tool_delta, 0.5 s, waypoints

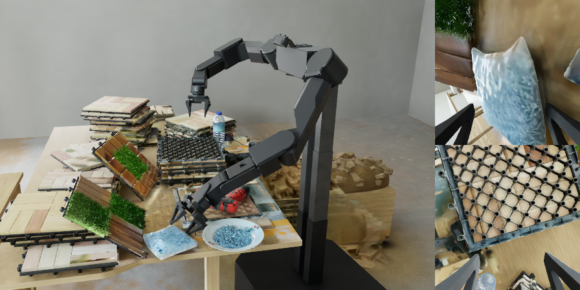R -99 629 2160, -6 91 -41, -99 0 14, 72. L -136 839 1437, -68 67 -31, 61 74 28, 77. Camera 878, 0 34 94, 100 0 0

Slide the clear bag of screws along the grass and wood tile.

R500500500500500500501 L501503494500500500495
